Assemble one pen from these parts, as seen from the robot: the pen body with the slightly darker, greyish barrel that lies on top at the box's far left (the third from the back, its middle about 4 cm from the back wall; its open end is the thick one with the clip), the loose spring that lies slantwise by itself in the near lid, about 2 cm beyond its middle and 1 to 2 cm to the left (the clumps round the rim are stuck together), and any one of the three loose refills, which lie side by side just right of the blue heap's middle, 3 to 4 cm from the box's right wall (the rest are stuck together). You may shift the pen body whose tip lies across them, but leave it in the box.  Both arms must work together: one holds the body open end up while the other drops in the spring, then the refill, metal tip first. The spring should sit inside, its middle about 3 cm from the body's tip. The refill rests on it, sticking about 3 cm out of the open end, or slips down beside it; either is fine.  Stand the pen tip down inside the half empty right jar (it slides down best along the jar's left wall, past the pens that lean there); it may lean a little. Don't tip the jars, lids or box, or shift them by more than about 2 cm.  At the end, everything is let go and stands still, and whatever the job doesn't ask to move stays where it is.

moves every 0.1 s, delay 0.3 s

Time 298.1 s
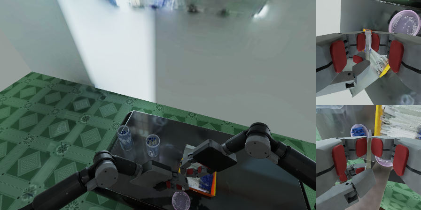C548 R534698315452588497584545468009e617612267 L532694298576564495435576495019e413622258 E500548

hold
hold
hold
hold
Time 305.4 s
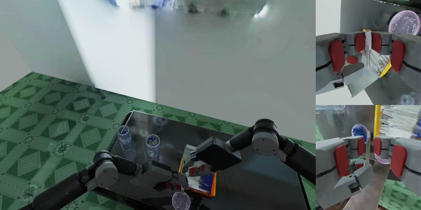C548 R537693315452588497584545469029e620610268 L532694297576565495435576495014e413622258 E500548

R511500494496508496496 L491498500490495498500
R512500494495509496500 L490498500490495498500
R511500494495509497506 L491498501491494498500
R511500494496509497500 L490498501490494498500
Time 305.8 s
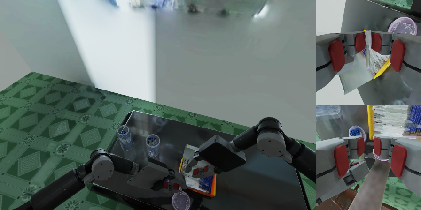C548 R542691313457590497581538455019e621610267 L529692297579561491439576479014e411622259 E500548

R511501494495509496500 L490498501489494498500
R511501495495508496500 L491498501490494498500
R502504495497505498500 L494499500493496498500
R493507495 L495499500495497499500
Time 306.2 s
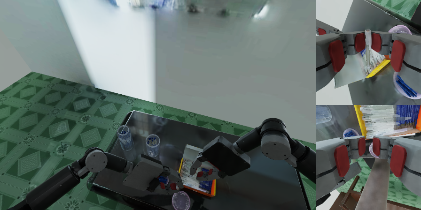C548 R546691310460592496577530443024e621611266 L525692297581558489443574464014e409622259 E500548

R490509494499501499500 L496499500495498499500
R490509494499502499500 L496499500495498499500e495499504
R490509494 L495500501496497499500
R490509494499502499500 L495500500496497499500
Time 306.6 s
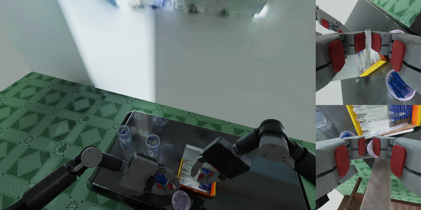C548 R547693308463593495573526437023e620612266 L522691297583555488447570453014e407622259 E500548

R492508495 L496499500496498499500
R491508495499501499495 L496499500495498499500
R490509494 L496499500495498499500
R490509494499502500500 L496499500496497499500
